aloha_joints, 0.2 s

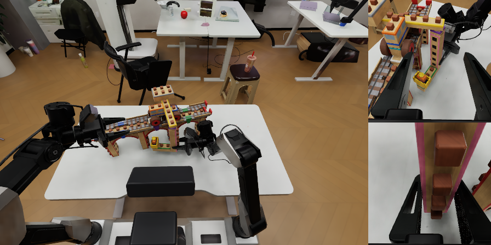R joints 23 125 -53 -37 57 -30, 349 -33 86, 9 96 -26, 100 -10 0, 31. L joints -10 82 -72 14 -51 21, 281 139 336, 41 -88 -22, -91 -42 -2, 56. Camera -86 -54 804, 62 -4 -78, -4 -100 1
[-0.177, 1.436, -1.256, 0.247, -0.890, 0.360, 0.59, 0.395, 2.174, -0.924, -0.645, 0.997, -0.520, 0.33]

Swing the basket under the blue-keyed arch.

[-0.177, 1.436, -1.256, 0.247, -0.890, 0.360, 0.60, 0.387, 2.213, -1.070, -0.429, 1.082, -0.645, 0.30]
